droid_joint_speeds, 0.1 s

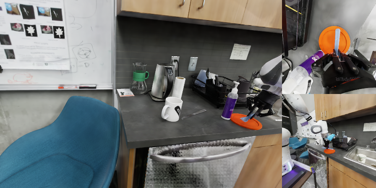R joints -5 -12 -42 -155 6 158 -141, 330 -309 54, 26 -3 -96, -96 4 -26, 15. Camera 105 572 410, 75 -54 -38, -55 -83 8

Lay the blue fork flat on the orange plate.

[0.06, 0.31, -0.06, 0.28, 0.09, -0.23, -0.23, 1.00]
